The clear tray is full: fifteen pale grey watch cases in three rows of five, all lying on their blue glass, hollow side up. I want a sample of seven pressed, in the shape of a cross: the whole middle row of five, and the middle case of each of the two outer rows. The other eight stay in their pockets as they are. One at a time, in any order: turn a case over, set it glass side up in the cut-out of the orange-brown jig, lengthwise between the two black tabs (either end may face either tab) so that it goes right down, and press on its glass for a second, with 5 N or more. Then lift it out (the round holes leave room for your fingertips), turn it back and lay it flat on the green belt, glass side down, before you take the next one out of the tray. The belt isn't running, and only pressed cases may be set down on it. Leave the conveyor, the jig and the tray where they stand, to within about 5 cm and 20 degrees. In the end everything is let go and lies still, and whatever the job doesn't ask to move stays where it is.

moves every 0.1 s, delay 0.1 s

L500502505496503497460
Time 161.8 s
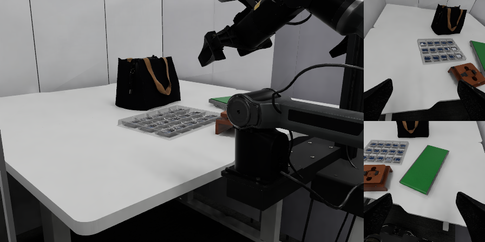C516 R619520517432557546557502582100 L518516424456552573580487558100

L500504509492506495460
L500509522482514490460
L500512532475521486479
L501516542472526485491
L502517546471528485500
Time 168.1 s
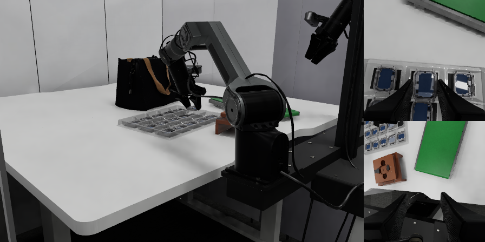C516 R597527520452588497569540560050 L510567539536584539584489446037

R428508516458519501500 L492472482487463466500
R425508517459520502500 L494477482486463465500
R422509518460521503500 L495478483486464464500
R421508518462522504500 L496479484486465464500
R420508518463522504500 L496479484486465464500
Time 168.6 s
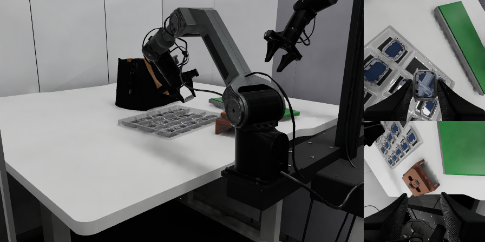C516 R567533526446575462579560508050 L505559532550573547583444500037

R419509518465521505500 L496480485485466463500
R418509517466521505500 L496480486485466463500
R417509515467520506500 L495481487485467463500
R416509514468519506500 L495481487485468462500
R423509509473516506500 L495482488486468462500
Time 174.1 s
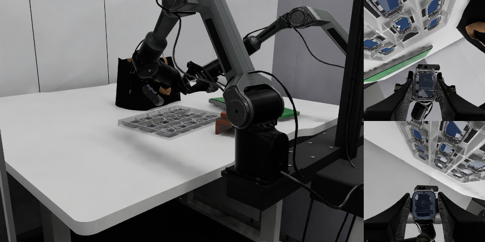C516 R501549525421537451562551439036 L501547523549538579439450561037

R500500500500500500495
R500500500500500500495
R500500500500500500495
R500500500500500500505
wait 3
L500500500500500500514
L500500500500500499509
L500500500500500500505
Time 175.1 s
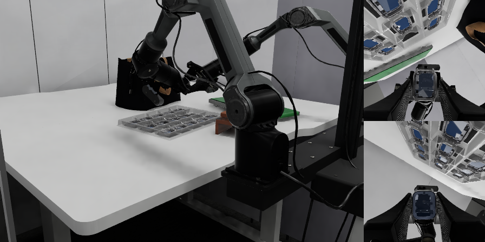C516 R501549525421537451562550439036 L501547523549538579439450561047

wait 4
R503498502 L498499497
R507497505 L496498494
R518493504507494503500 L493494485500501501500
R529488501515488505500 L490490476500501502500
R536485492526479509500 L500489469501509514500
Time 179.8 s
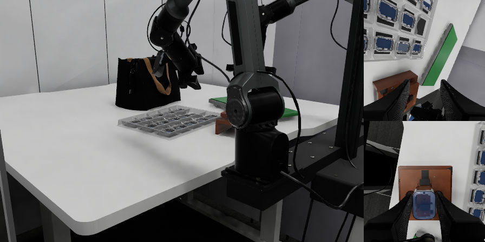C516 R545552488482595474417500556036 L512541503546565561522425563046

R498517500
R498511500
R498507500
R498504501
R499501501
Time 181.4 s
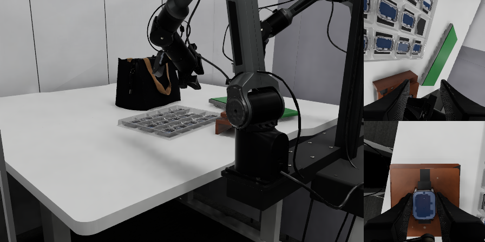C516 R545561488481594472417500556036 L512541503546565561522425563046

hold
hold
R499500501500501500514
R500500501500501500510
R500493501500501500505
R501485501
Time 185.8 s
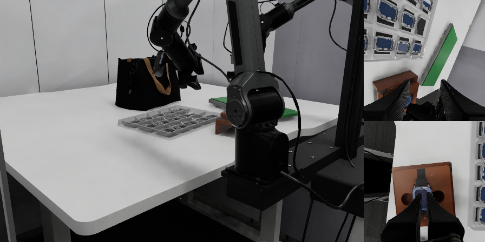C516 R545552491478593470429506570019 L513541503546565561523425563046

R503473519479544487530 L511498493504518520500
R503475518477545487511 L513497491506525528500
R503477518476545486500 L513495489507530533500
R503478518475545486500 L512492489508532535500
R505481517474544485500 L514490489509534535500
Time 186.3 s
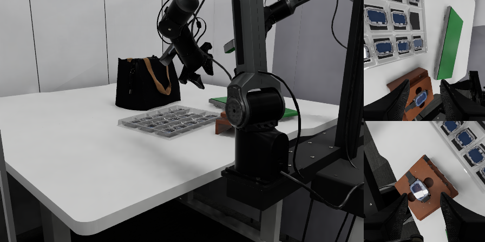C516 R545544501470586459487539591050 L519540499541575551564436542046

R506483516473543485500 L517489490509535534500
R505484516472542484500 L522490492509536532500
R505484515471541484500 L527491492509537531500
R504484515470540484500 L534493493509538529500
R504484515469540485500 L540495493509539527500
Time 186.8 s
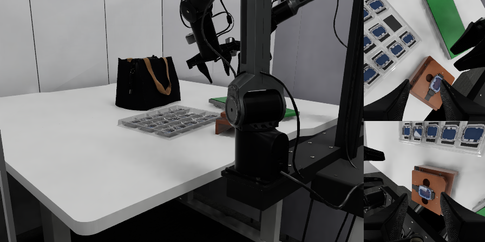C516 R545540509459577451548564560050 L529536494532585542595469491046

R503484515468539485500 L545502494509538524500
R503484515467539485500 L548507495509537522500
R502485514466537485500 L536516497507527515500
R502485514465536485500 L524522499505518510500
R500486513463535486500 L510522501503508505500
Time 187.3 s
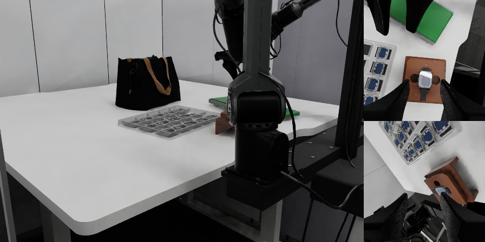C516 R546537518443564449578562492050 L546540491529588538584496446046

R499487513462534486500 L503521503502503502500
R496489511461533487500 L499514503
R494491509460532487500 L500508503
R491497502470523491500 L500504502
R489500496480513494500 L499504502
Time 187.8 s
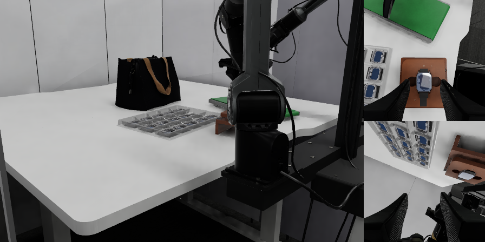C516 R544535524429550451567530432050 L547544491528588538582499443046

R492501494491505498500 L499504502
R496500495495502499500 L499503502
R498498495 L499502501
R499498495 L499502501
R500498494
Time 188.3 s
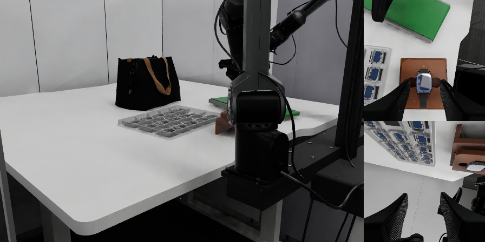C516 R542536525426548452563524426050 L547545491528588538582498443046

R500498494
R500498495
R500498496
R500498498
R501498498
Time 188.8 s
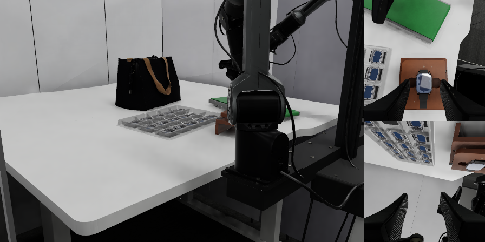C516 R542535524427548452564523426050 L547545492528588538582498443046

R501498498
R501499499
R500499499
hold
hold
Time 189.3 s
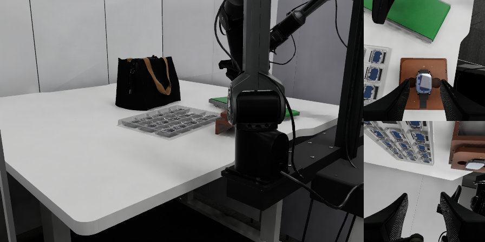C516 R542535523427548451564523426050 L547545492528588538582498443046

hold
L501506502502500500500
L502512505503499500500
L502518506504499501500
L501521505503499501500
L502518503
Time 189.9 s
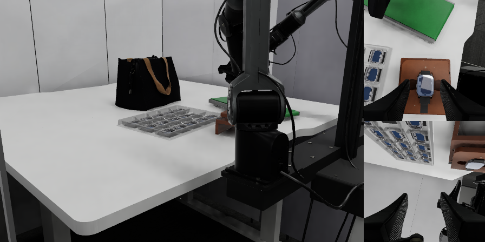C516 R542535523427548451564522427050 L547550493527587541584500445046

L503515502
L503510501
L503507501
L503503500
L503501500
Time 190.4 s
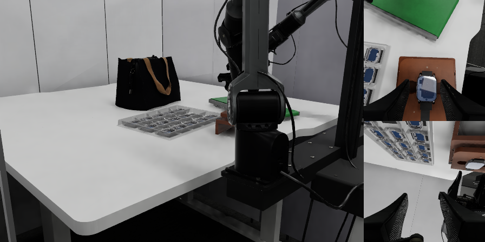C516 R542535523427548451564522427050 L547555493527587542584501445046

L503500500
L503500500
L503500500
L503500500
L502500500
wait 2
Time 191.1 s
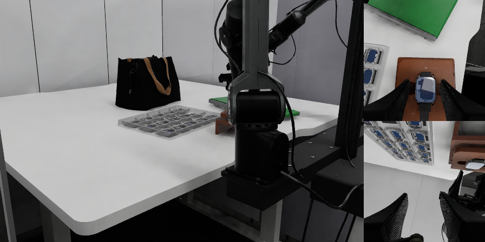C516 R542535523427548451564522427050 L548555493527587542583501445046

hold
L500505500
L500510500
L500514500
L500515499
L499512500
L499508500
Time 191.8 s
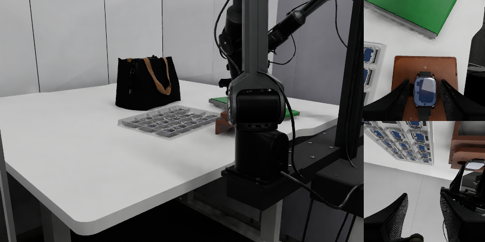C516 R542535523427548451564522427050 L548560493527587542583501444046

L499504500
L499502500
hold
hold
hold
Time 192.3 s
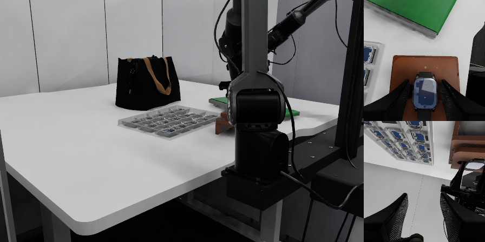C516 R542535523427548451564522427050 L548561493527586542583501444046

hold
L499500499500500500485
L499500499500500500485
L499500500500500500492
L499500500501500500495
L499500500501500500495
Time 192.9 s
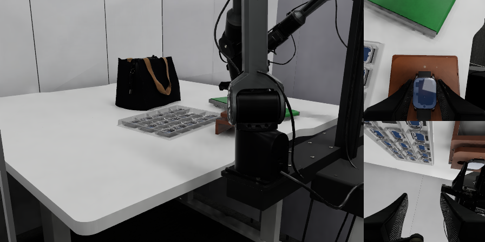C516 R542535523427548451564522427050 L548561493528586542583501444036

L499500500500500500495
L500495500500500500505
L500491500
L499480501499497498500
L498469502498494496500
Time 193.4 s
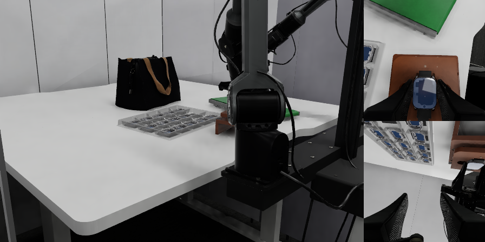C516 R542535523427548451564522427050 L548560493527586542584501445036

L493466504494482487500
L488470506490470479500
L484478507487462472500
L484481508486459469500
L485483509485459467500
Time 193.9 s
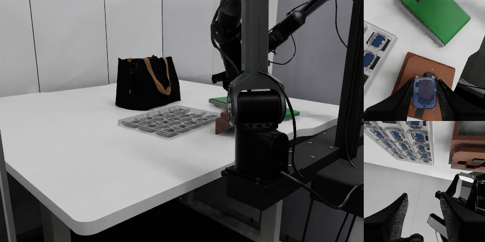C516 R542535523427548451564522427050 L543551495533585542595472482036

L486486509485460466500
L487489509484461465500
L487491510484462465500
L488491510484463464500
L488491511484463463500
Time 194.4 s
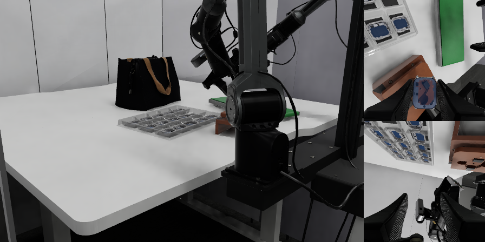C516 R542535523427548451564522427050 L536547499544578546567438542036

L488492511484464462500
L488492512484465461500
L488492513484467460500
L488492514484468460500
L489492515485469459500
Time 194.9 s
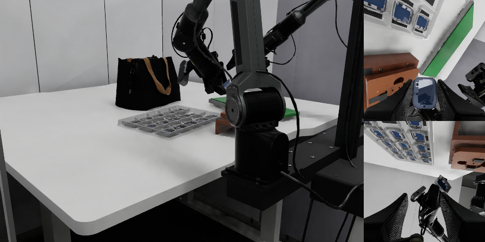C516 R542535523427548451564523427050 L530546504554565554501436577036

L490493516485469458500
L492495519485470457500
L494497522485472456500
L501499520490481468500
L506499518495489480500
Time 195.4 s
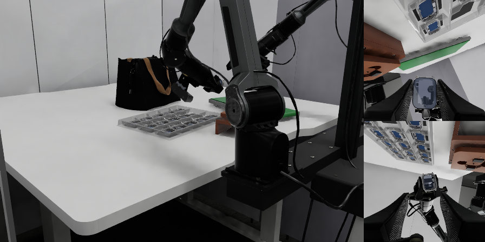C516 R542535523427548451564523427050 L526548511559548565440472575036

L506496512500496491500
L506495508501499496500
L505494505
L504495504
L504495503
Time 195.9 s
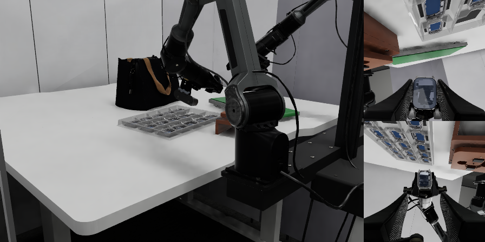C516 R542535523427548451564523427050 L526548513558546567435477572036

L504495503
L504496502
L503497501
L502498500
L501498500
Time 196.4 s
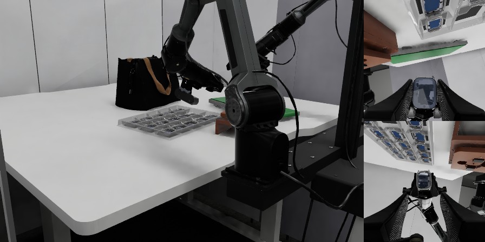C516 R542535523427548451564523427050 L527547514559545567435476572036

hold
hold
hold
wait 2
R494501496501499501500
R488503491
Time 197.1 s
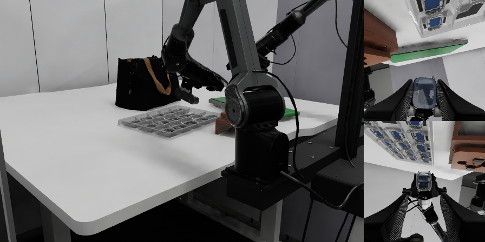C516 R541535523427547451564523427050 L527547514559545567435476573036

R482507488
R479511488501500501500
R481512491
R484511494
R489509497
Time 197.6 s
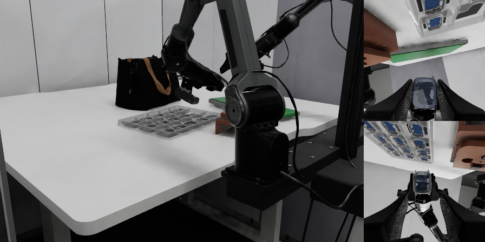C516 R535538517428546449566523428050 L527547514559545567435476573036

R493508499
R496505501
R498504502
R499503502
R499503502
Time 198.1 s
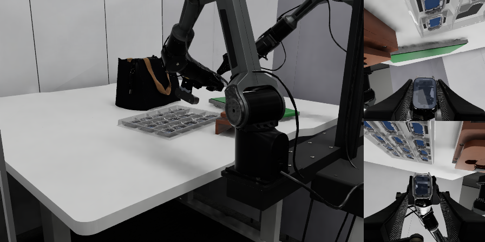C516 R533539516427546449565523428050 L527547514559544567435476573036

R499503502
R499504503
R500503502
R500502502
hold
hold
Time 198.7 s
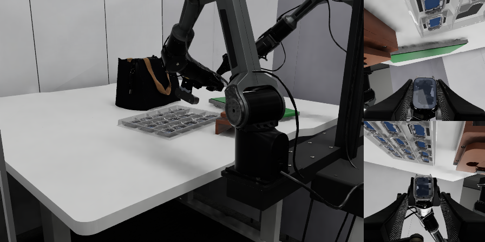C516 R533540517427547450565524428050 L527547514559545567435476573036

hold
R496504498
R492506495
R489507493
R488505492
R490503494
R492502496
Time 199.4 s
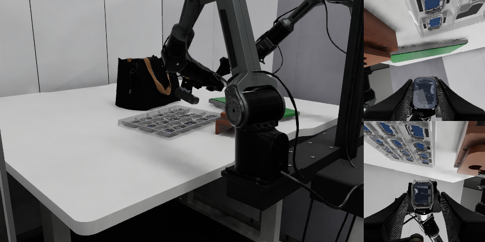C516 R530543514427547450565523428050 L527547514559544567435476573036

R495500498
R497499499
R498498500
R498498500
R498498500
R498498500
R499498499500500500481
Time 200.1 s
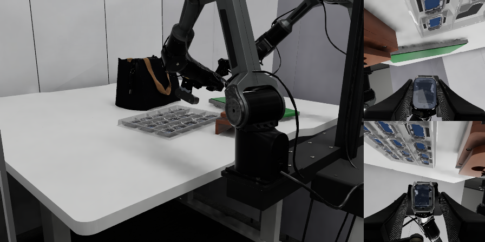C516 R529543514427547450565524427050 L527547514559545567435476573036

R499499499500500500481
R500499500500500500490
R500499499500500500495
R500499499500500500495
R500500499500500500495
R500499499500500500505
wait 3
L500500500500500500514
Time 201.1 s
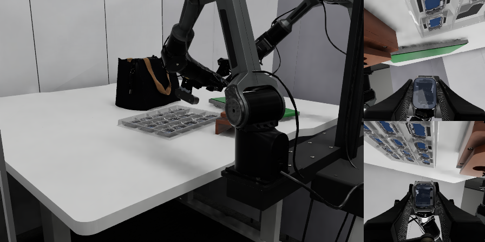C516 R528543514427547451565524427037 L527547514559545567436476573036

L500500500500500500509
hold
R500500502
R500500502
R500500502
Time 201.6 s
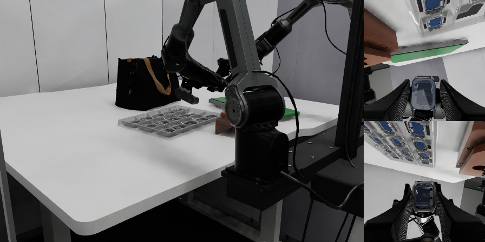C516 R528543513427547450565524428037 L527547514559545567435477573045

R500500502
R504498504 L498498497
R507496506 L495496494
R519493511505497499500 L488493489503504505500
R532492516510494497500 L482490484506508510500
R546495518521487493500 L480492489513516521500
R555499519530483489500 L480495496519523530500
R557503518536480487500 L482499503522528536500
